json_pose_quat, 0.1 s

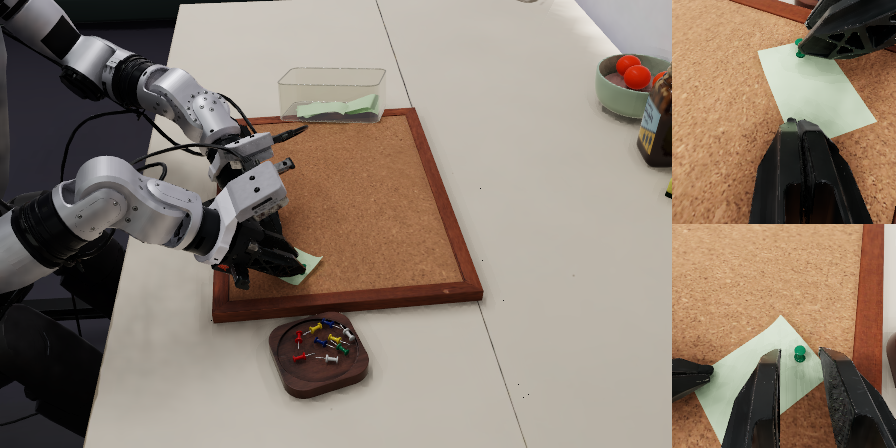R 374 -150 38, 77 21 -60, 25 -97 -1, 22. L 355 -87 22, 45 -74 -51, -86 -51 -2, 0. Camera 379 -729 571, 6 77 -64, 100 -8 -1
{"right": {"position": [0.374, -0.150, 0.038], "rotation": [0.060, -0.887, -0.113, -0.443], "gripper": 0.022}, "left": {"position": [0.355, -0.087, 0.022], "rotation": [0.240, 0.751, -0.434, 0.435], "gripper": 0.000}}

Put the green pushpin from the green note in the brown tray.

{"right": {"position": [0.378, -0.149, 0.037], "rotation": [0.057, -0.881, -0.120, -0.455]}, "left": {"position": [0.353, -0.086, 0.019], "rotation": [0.240, 0.760, -0.434, 0.420]}}
